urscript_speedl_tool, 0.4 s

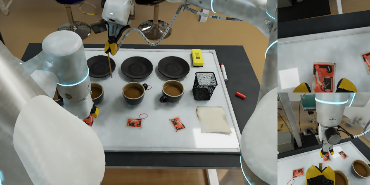R -101 554 633, -26 65 -71, -95 -3 32, 4. L -186 755 504, 0 100 0, -98 0 20, 44. Camera 831, 1 77 64, 100 -1 0

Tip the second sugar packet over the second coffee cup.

speedl(in_tool([0.000, 0.000, 0.000, 0.00, 0.00, 0.00]), a=5) # right
rq_move(255) # right
speedl(in_tool([-0.001, 0.000, 0.051, 0.00, 0.00, -0.01]), a=5) # left
rq_move(184) # left
